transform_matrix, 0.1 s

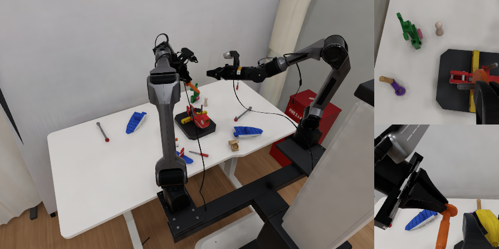R 373 -55 314, 81 51 -28, 41 -84 -36, 25. L 433 39 271, 17 -54 -83, -98 -17 -9, 4. Camera -392 449 840, 66 -33 -68, -45 -89 0
right matrix: 0.418 0.406 0.813 0.373 -0.182 -0.839 0.512 -0.055 0.890 -0.362 -0.277 0.314; gripper: 0.025
left matrix: 0.092 -0.981 0.168 0.433 -0.828 -0.170 -0.535 0.039 0.554 -0.090 -0.828 0.271; gripper: 0.004

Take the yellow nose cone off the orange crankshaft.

right matrix: 0.396 0.318 0.862 0.408 -0.096 -0.919 0.383 -0.110 0.913 -0.235 -0.333 0.279; gripper: 0.015
left matrix: 0.083 -0.995 0.055 0.437 -0.912 -0.098 -0.398 0.023 0.401 -0.017 -0.916 0.191; gripper: 0.000
